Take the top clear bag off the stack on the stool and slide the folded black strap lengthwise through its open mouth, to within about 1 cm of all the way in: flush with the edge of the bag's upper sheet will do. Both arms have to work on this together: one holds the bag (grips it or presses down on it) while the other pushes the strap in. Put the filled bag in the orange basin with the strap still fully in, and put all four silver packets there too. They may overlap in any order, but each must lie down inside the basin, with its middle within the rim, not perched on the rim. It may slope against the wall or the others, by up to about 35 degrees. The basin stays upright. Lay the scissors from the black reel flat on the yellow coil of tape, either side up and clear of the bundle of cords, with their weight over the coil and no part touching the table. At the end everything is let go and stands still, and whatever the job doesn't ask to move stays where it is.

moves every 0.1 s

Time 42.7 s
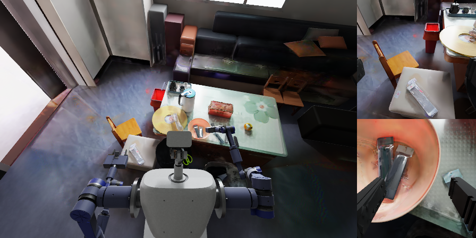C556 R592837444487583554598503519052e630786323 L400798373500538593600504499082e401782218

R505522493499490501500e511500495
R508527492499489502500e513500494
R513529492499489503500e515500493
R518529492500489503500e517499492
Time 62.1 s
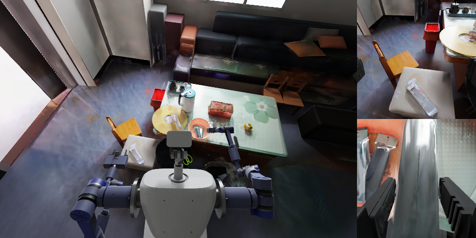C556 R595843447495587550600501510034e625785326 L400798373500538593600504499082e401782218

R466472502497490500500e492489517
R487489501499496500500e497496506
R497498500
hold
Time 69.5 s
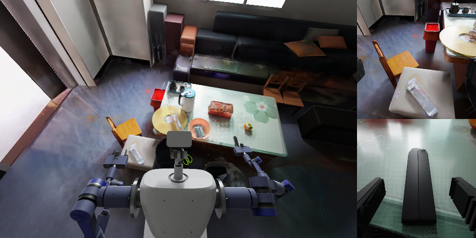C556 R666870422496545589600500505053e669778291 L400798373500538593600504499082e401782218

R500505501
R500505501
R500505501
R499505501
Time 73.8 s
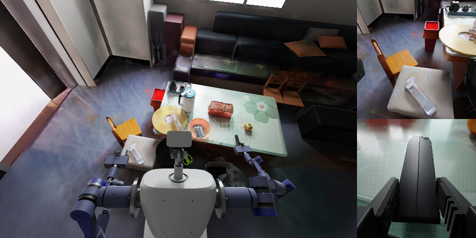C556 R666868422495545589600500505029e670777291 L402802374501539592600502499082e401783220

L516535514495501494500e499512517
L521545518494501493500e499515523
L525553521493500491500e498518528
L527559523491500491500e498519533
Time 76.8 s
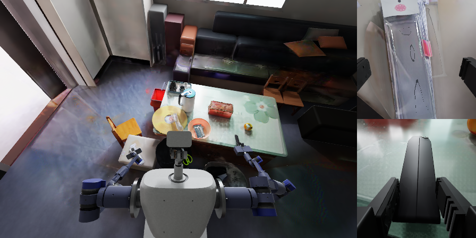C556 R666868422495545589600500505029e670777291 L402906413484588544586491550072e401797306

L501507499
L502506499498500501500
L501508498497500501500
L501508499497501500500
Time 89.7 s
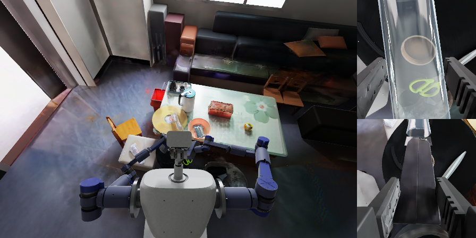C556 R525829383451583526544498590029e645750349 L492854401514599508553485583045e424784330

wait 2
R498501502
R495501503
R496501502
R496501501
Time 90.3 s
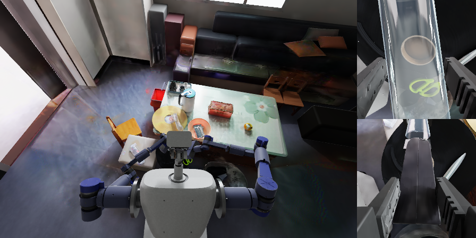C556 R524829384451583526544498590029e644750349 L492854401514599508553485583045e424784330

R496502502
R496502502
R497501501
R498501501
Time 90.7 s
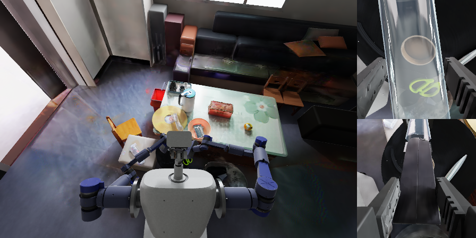C556 R523830384451583526544498590029e642751350 L492854401514599508553485583045e424784330

R497501502
R497502502
R497502501
R497502501
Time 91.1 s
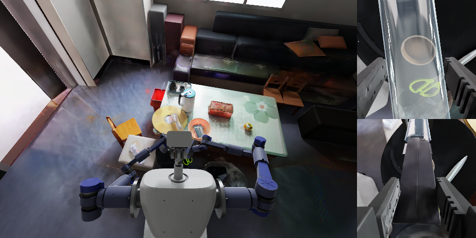C556 R521831385451583526544498590029e641751350 L492854401514599508553485583045e424784330

R498501501
R498501501
R498501501
R497502501
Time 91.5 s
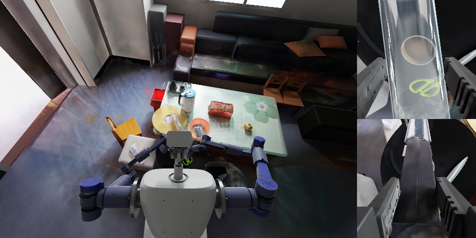C556 R521831386451583526544498590029e640752350 L492854401514599508553485583045e424784330

R497502501
R497502501
R498501501
hold
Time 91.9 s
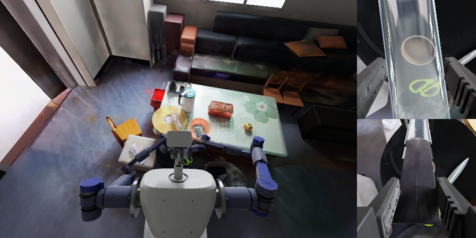C556 R520832386451583526544498590029e639752350 L492854401514599508553485583045e424784330

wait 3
R496503502
R491506505
R489508505
R489508504501500500490
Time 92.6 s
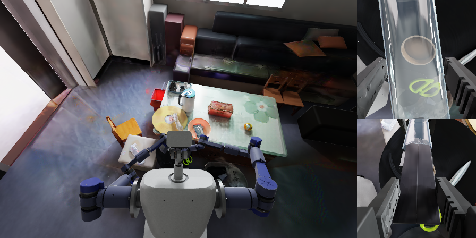C556 R516834388451583526544498590029e635754351 L492854401514599508553485583045e424784330

R489507504
R489507505
R493504503
R494503502
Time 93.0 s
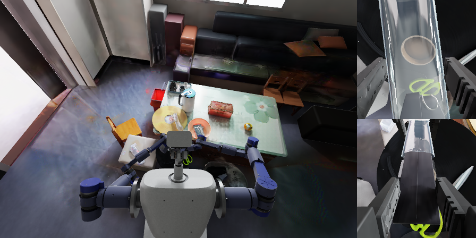C556 R513837390451583527544497590029e631756351 L492854401514599508553485583045e424784330

R493505503
R493505503
R494504503
R494504503
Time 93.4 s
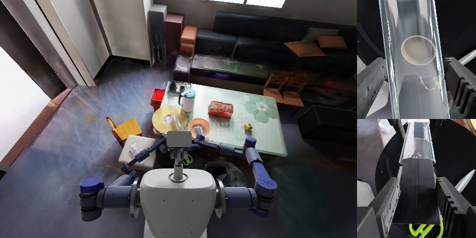C556 R510839391451583527544497590029e628757351 L492854401514599508553485583045e424784330

R494504502
R495503502500501499490
R495502502
R495503502
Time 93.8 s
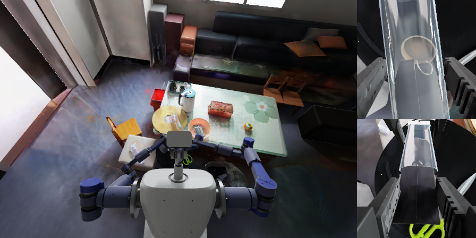C556 R508840392452583527545497589029e625758351 L492854401514599508553485583045e424784330

R496503502
R497502501
R497502501
R497502501
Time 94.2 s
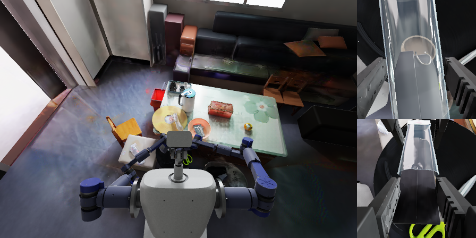C556 R507841393452583527545497589029e624758351 L492854401514599508553485583045e424784330

R498501501
R498501501
R497502501
R497502501
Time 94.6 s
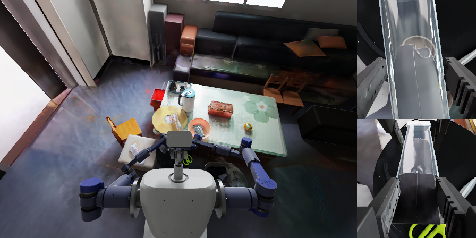C556 R506842393452583527545497589029e622758351 L492854401514599508553485583044e424784330

R497502501
R497502502
R497502501
R497502501
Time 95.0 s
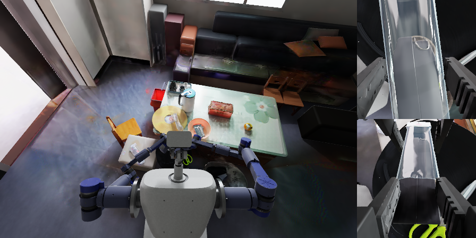C556 R504842394452583527545497589029e621759351 L492854401514599508553485583044e424784330

R497502501
hold
hold
hold
hold
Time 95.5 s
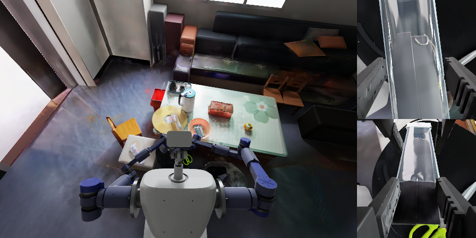C556 R504843394452583527545497589029e620759351 L492854401514599508553485583044e424784330

R502500500500500500515
R503501499500500500515
R504499498501500502510
R506498498502500504500
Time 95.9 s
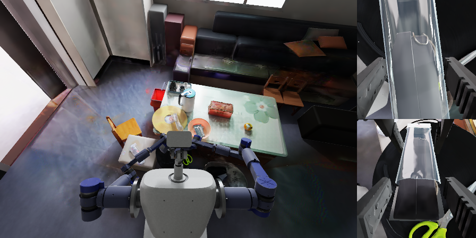C556 R505842394450582528545497589042e622760350 L492854401514599508553485583044e424784330

R506498498503501505500
R505498498502501505500
R505498498502500504500
R505498499502500503500
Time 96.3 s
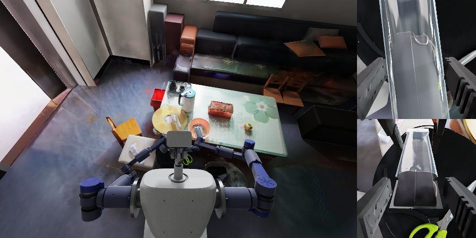C556 R507841393445578531545496589043e628761348 L492854401514599508553485583044e424784330

R504499498502500503500
R504499498502500503500
R504499499502500503500
R504499499501500503500
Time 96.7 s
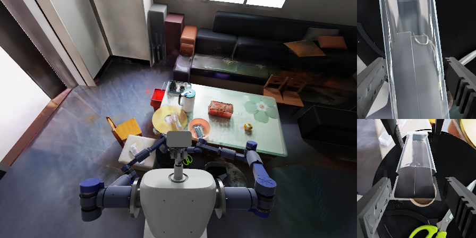C556 R508841392442574533545496589043e632762346 L492854401514599508553485583044e424784330

R502499499
R502499499501500502500
R503499499502500503500
R504499499502500503500
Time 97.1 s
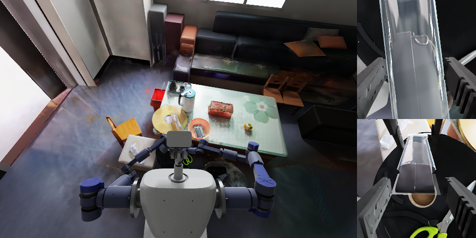C556 R509841391439571534545496589043e635763345 L492854401514599508553485583044e424784330

R503498499501501503500
R503499499501501503500
R504499499502500503500
R504499499
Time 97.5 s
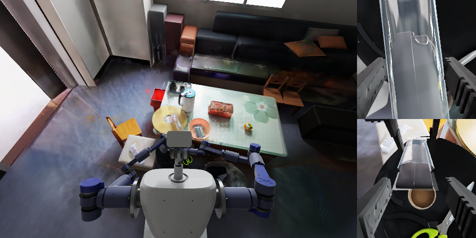C556 R510840391436568536546496589043e638764343 L492854401514599508553485583044e424784330

R502499499
hold
hold
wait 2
R498501499500500501491
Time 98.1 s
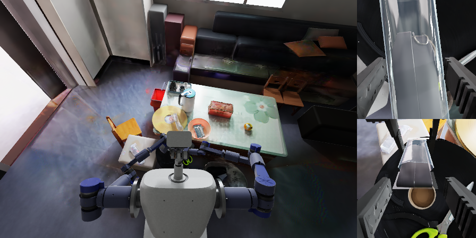C556 R510840391436568536546496589040e638764342 L492854401514599508553485583044e424784330

R497502499500500501491
R495503500500500500483
R494504502500500500483
R494503502500499500483
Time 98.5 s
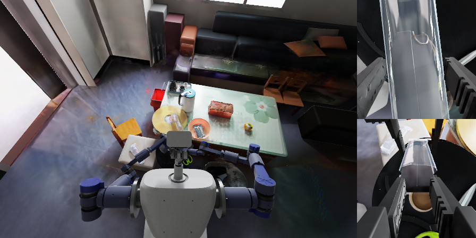C556 R509841391436567536546496589016e636765342 L492854401514599508553485583044e424784330

R495503503500499500489
R495503503
R495503502
R496502501
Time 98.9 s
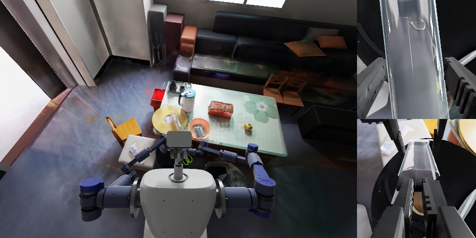C556 R507842392435567536546496589007e634765343 L492854401514599508553485583044e424784330

R497502501
R497502502
R496502502
R496502501
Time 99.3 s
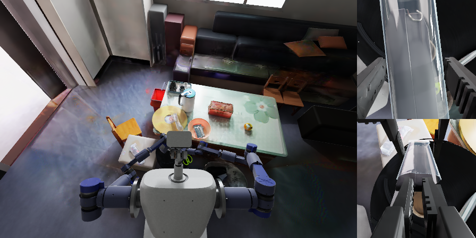C556 R506843393435567536546496589007e633766343 L492854401514599508553485583044e424784330

R497502501
R498501501
R498502501
R497502501
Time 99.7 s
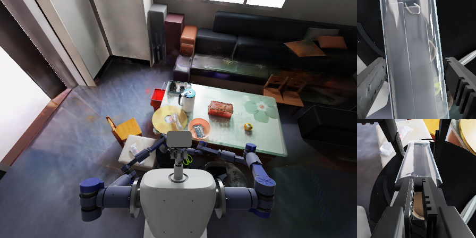C556 R505844393435567536546496589007e631766344 L492854401514599508553485583044e424784330

R496501501
R496502501
R497502502
R498502502
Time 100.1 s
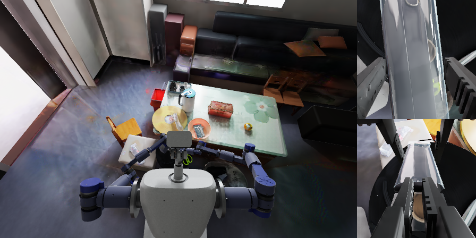C556 R503845394435567536546496589007e630766344 L492854401514599508553485583044e424784330

R498501501
hold
hold
hold
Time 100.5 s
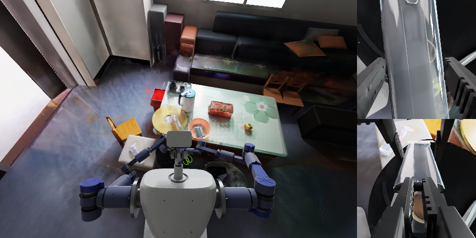C556 R503845394435567536546496589007e629766344 L492854402514599509553485583044e424784330

R503497498498500497540 L498501500499500499500
R505494497497501494540 L497503501
R504496499496501492540 L499504501498500497500
R501499500496500490532 L501504499498500495500
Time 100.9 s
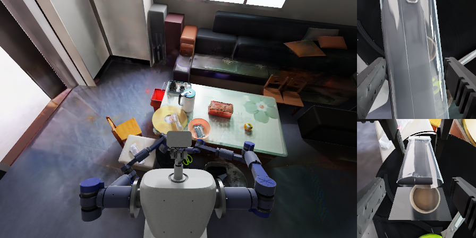C556 R505844393442575533546496589058e627763347 L492855401518598506553485583044e423784330

R499499500495500489515 L501503499498500494500
R500499501495500489500 L501503499497500495500
R500499501495500490500 L501503499497500495500
R500500500495501490500 L501503499497500495500
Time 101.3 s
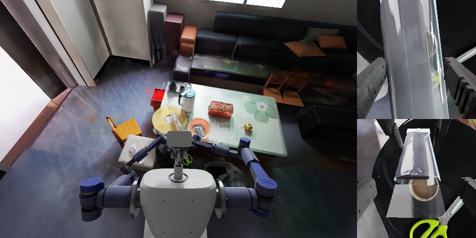C556 R505844393455585527546496589067e619759351 L493856401525597502552484584044e422785330

R497502501497501493500 L500502500498500497500
R495503503
R496504502 L501500500500500499500
R496504502499500499500
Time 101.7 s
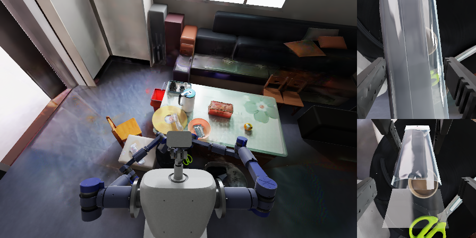C556 R504845394459588525546496589067e614758353 L493856401528596501552484584044e421785330

R496504502 L500501500500500499500
R496503501
R497503501 L500500500499500499500
R497503501499500499500
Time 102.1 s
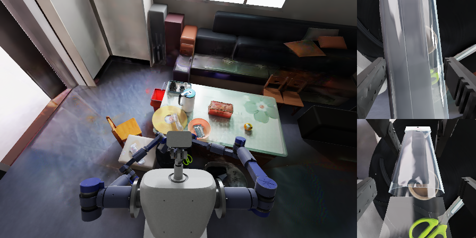C556 R502847395460588524546496589067e612758353 L493856401529596500551484584044e421785330

R497503501
R497502501 L500500500500500499500
hold
R498501501 L500501500
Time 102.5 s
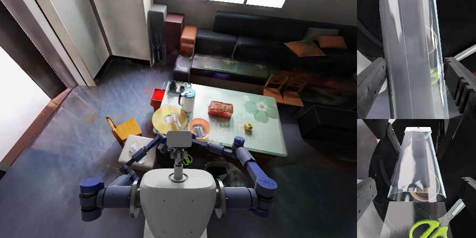C556 R501848395461589524546496589067e610758353 L493857401530596500551484584044e421785330

R498502501
R497503501500500499500
R497503501 L500500501500500499500
R497502501 L500500500
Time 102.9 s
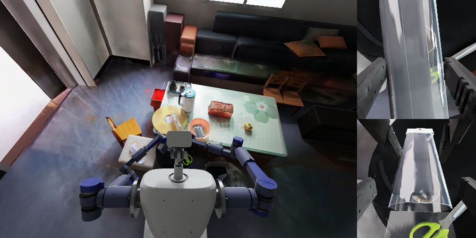C556 R500849396461589524546496589067e608759352 L493856401530595500551483584044e421785330

R498503501499500499500
R498502501 L500501500499500499500
hold
hold
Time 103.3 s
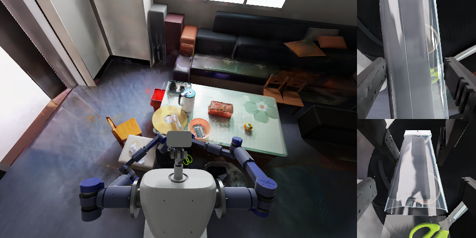C556 R500849396462589523546496589067e607759352 L493857400531595499551484585044e421785330

hold
hold
R500500500500500500493
R500500500500500500493
R500500500500500500486
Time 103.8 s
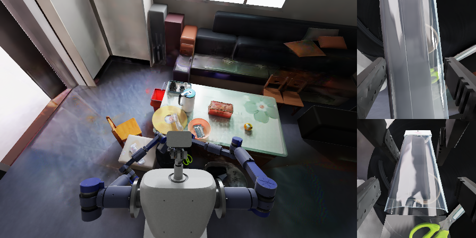C556 R500849396462589523546496589058e607759352 L493857400531595499551484585044e421785330

R500500500500500500486
R500501500500500500486
R500500500500500500486
R500500500500500500486
